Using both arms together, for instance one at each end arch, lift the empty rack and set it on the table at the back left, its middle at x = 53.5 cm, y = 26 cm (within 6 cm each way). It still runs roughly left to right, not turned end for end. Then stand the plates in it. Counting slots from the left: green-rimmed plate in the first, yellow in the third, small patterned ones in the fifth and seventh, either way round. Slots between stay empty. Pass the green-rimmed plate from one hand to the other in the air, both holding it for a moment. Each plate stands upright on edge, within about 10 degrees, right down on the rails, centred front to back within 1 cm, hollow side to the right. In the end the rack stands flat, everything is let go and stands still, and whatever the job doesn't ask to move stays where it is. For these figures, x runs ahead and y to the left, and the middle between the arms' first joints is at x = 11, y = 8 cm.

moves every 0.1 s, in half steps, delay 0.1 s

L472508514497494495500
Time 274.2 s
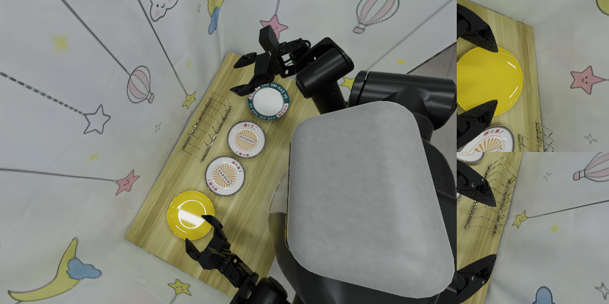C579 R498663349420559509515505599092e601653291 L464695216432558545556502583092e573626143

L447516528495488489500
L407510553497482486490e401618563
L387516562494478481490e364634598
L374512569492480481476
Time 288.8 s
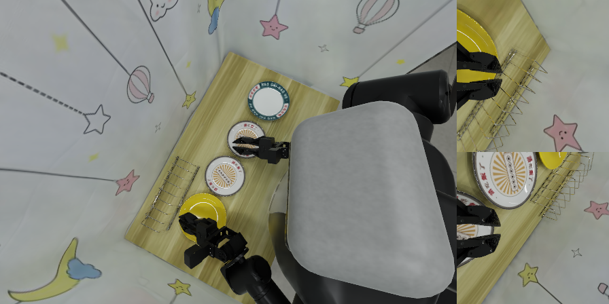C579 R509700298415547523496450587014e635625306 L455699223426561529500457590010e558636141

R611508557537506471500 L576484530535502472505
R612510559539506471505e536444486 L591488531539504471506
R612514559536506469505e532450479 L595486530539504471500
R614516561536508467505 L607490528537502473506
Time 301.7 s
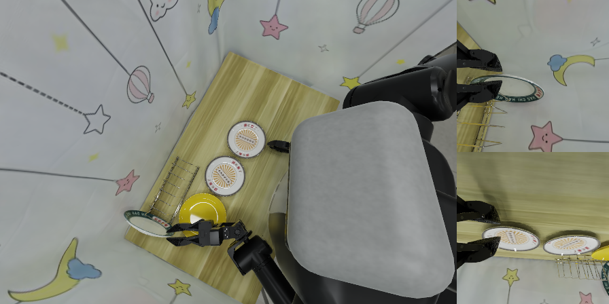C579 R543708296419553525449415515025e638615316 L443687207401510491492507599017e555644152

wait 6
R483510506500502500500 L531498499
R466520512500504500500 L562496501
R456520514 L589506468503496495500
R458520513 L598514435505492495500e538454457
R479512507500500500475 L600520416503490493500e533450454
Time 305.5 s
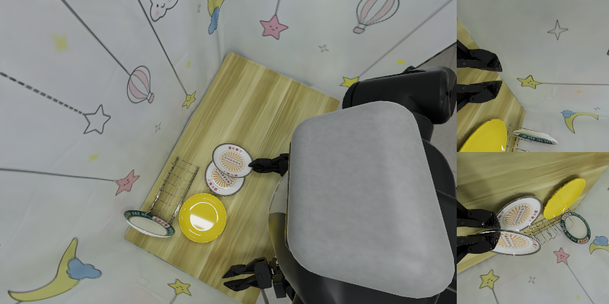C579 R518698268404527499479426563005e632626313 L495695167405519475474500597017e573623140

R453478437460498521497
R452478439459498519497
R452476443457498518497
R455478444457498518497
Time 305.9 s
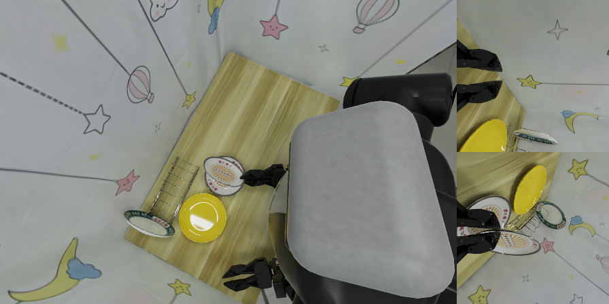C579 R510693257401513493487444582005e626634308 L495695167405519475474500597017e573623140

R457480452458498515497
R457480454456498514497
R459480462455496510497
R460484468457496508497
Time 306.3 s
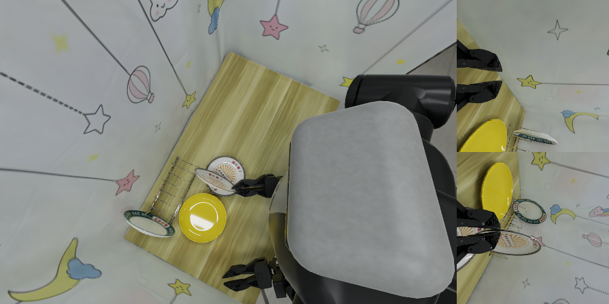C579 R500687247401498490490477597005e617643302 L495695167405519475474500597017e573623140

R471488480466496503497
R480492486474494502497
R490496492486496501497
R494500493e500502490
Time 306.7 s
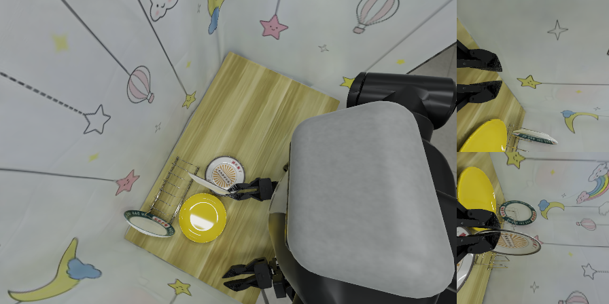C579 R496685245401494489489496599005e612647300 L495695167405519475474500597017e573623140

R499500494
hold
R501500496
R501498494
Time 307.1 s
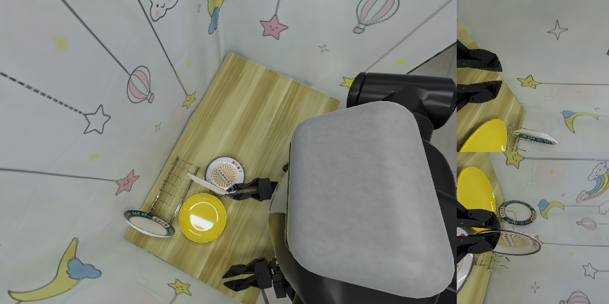C579 R496685244401494488488496599005e612647299 L495695167405519475474500597017e573623140

R499498494
R499498494
R499498494
R499498496
R499498496
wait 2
R480500502499500496497
R459500511499502494497
R447492520495504495497
R444494523494502493497
R446494524496500493497
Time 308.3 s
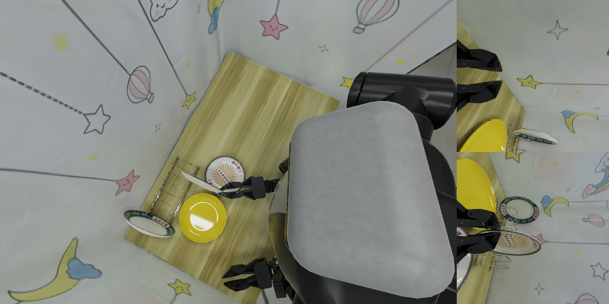C579 R487686247401500489489500599005e610648299 L495695167405519475474500597017e573623140

R446492526497502495497
R446494526497502495497
R446496526497500495497
R446492526495500495497
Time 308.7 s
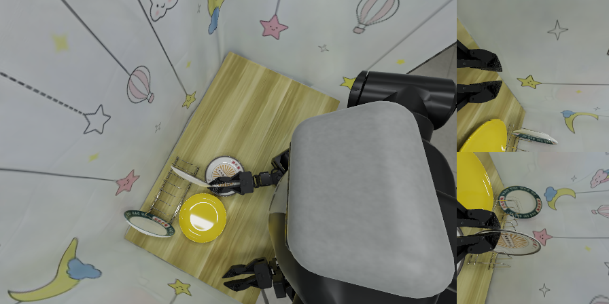C579 R476686252401505489490503599005e607650300 L495695167405519475474500597017e573623140

R448494526495500495497e484508493
R455502520497500497497e483508489
R461512519497502497497
R472522510
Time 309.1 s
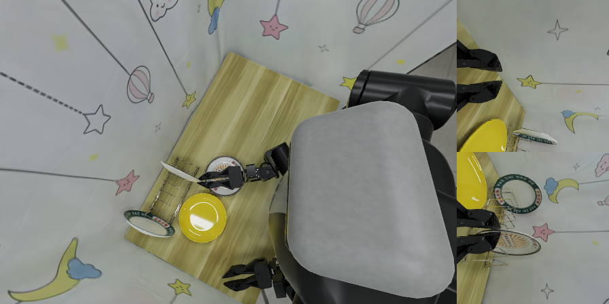C579 R467688256401509489490506599005e603651299 L495695167405519475474500597017e573623140

R479524505499500496497
R488516501
R496506501
R500504500500500500515
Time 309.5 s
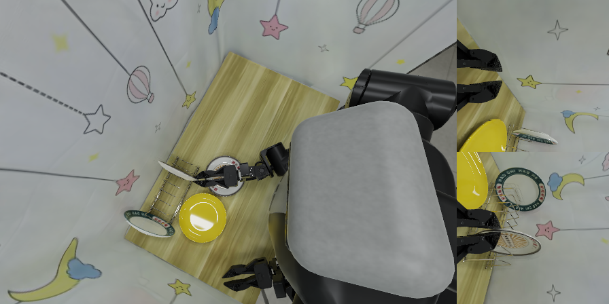C579 R465690257401510489490506599005e600652298 L495695167405519475474500597017e573623140

R500504500500500500515
R500504500500500500512
R500502500500500500505
hold
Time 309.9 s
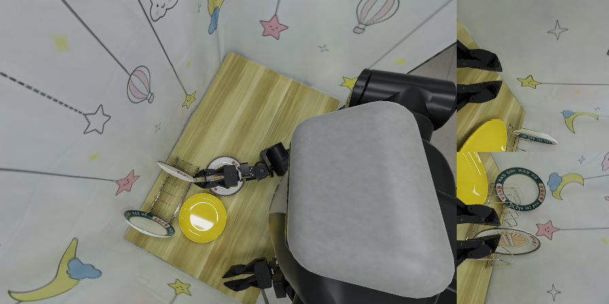C579 R465690257401510490490506599017e601652299 L495695167405519475474500597017e573623140

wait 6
R529498502
R557496506502500500500
R584506508520498498500
R594510510538496498500
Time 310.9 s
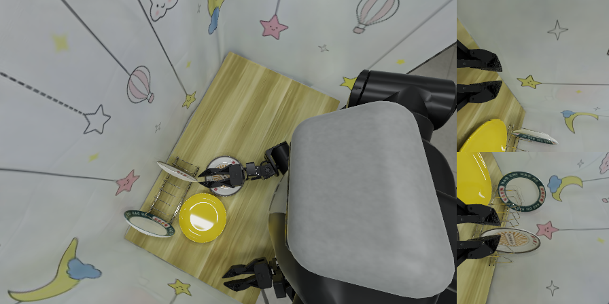C579 R474690258401510490490499599017e607649302 L495695167405519475474500597017e573623140

R592514508544494496500
R586514508546492496500
R577514507544492496500
R575514506544490496500e548460520
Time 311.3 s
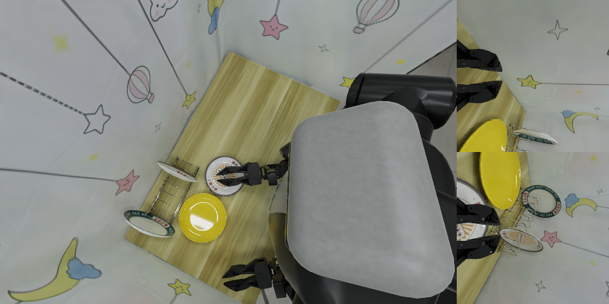C579 R491694260402516489484466593017e617641309 L495695167405519475474500597017e573623140

R571514505544490494500e545460517
R568516510546490494500
R559512509546488494500
R557514506543488492500
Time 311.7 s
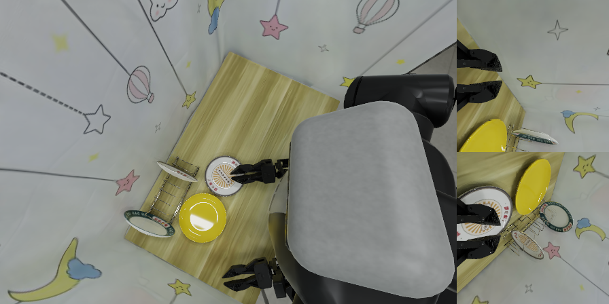C579 R505698262404524489475436573017e624634313 L495695167405519475474500597017e573623140

R552512503541486493500
R549516501543484490500
R544516503543484490500
R539514502541484489500
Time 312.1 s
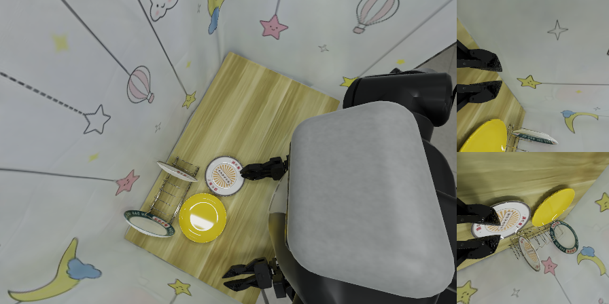C579 R514701264407534489465418545017e628629317 L495695167405519475474500597017e573623140

R533516503540484487500
R527516502541484489500
R521518502540482487505
R519520502540482485505
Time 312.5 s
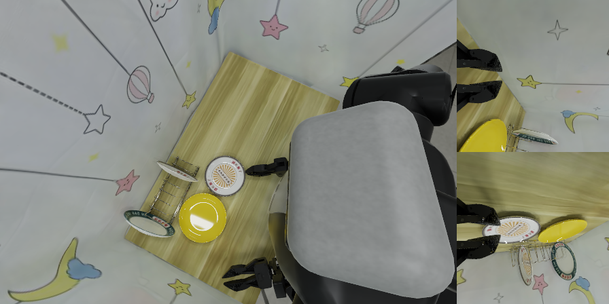C579 R520706265412547490452413512018e629627317 L495695167405519475474500597017e573623140

R509512502530486489500
R504508499521490493500
R500504500510496498500
hold
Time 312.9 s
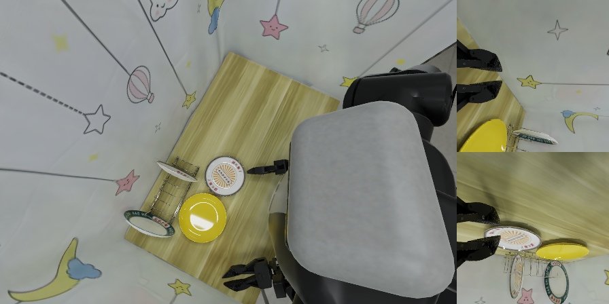C579 R521708266415553492448415494022e628628317 L495695167405519475474500597017e573623140

hold
hold
R483512498500498498500
R464524494
R454524498
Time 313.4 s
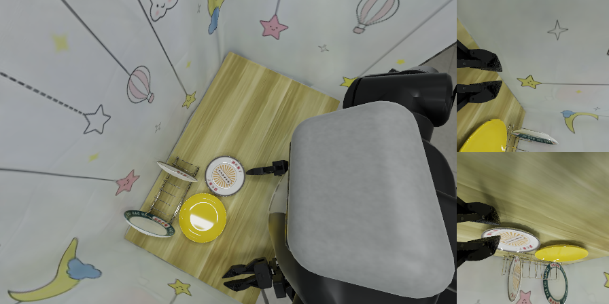C579 R518711265416554491447416494022e627630316 L495695167405519475474500597017e573623140

R457524499
R478514501500500502478
R498504502500500502479
R506502501500498500486
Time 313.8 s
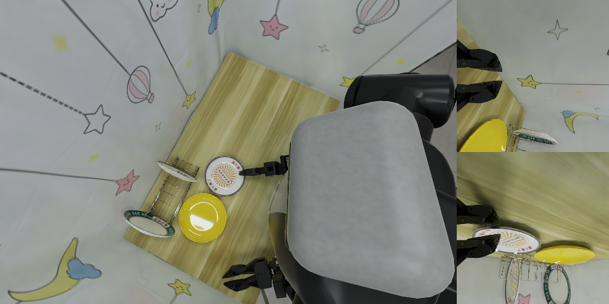C579 R512714264416553491447415494010e624634314 L495695167405519475474500597017e573623140

R504500501
R509484502
R515470505
R511478502
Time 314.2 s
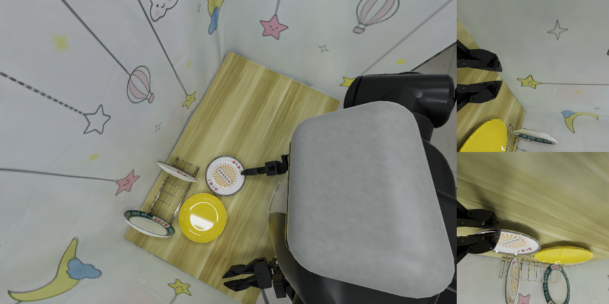C579 R515711265416553491447415493005e625633315 L495695167405519475474500597017e573623140

R504492499
hold
hold
hold
hold
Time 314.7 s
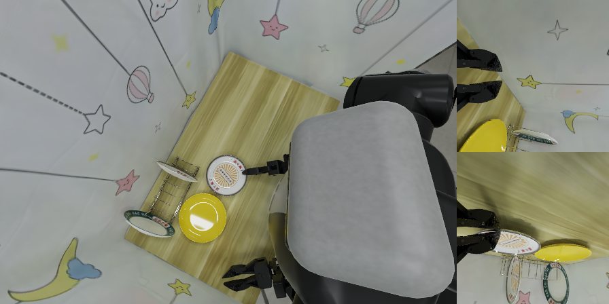C579 R515711265416553491447415494005e625632316 L495695167405519475474500597017e573623140

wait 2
R498488472489496507496
R496476444480492513496
R491468424469490517497
R485464413458492522496
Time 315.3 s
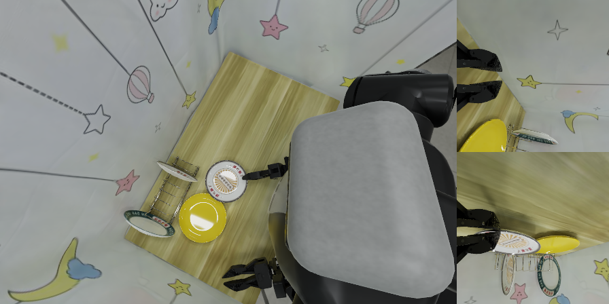C579 R514706255413544479455411504005e625632316 L495695167405519475474500597017e573623140

R477464423455498520496
R475468432454502514496
R471470443452504513497
R468472450451506511496
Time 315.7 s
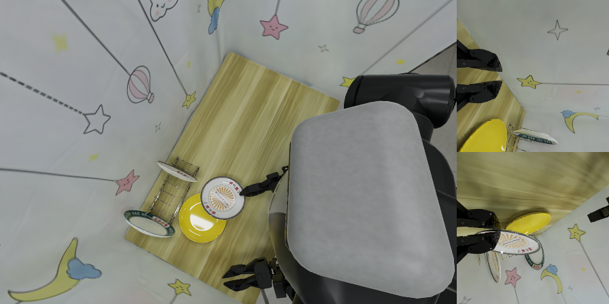C579 R510698239408522467466413536005e622637312 L495695167405519475474500597017e573623140

R465478463454510506496
R464476465452510507496
R462478469452512505496
R464482475453512502496
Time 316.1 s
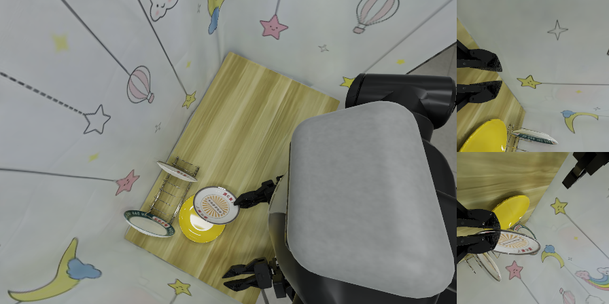C579 R503692232405507469473431567005e616643305 L495695167405519475474500597017e573623140

R464482477451512503496
R461484482451514501497
R460486486452514498497
R462484486452514498497
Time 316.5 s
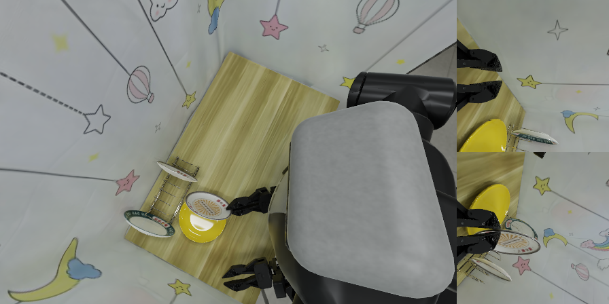C579 R496688228403497478481460589005e610648297 L495695167405519475474500597017e573623140

R463488490454514498496
R463488490454512498496
R470492494465510498496
R479496497475508499497
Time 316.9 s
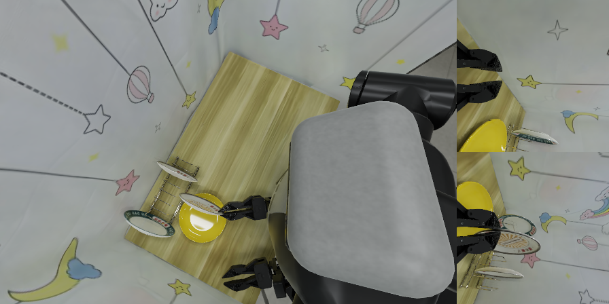C579 R489685227401493488489490599005e604652289 L495695167405519475474500597017e573623140

R489498498487504499496
R495500497
hold
hold
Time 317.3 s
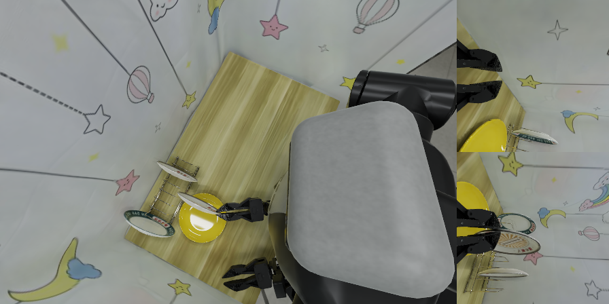C579 R487685227401493491491495599005e602652287 L495695167405519475474500597017e573623140

hold
R479500507499500496496
R461500517497500495497
R449494528497502495497
R445496529497502495497
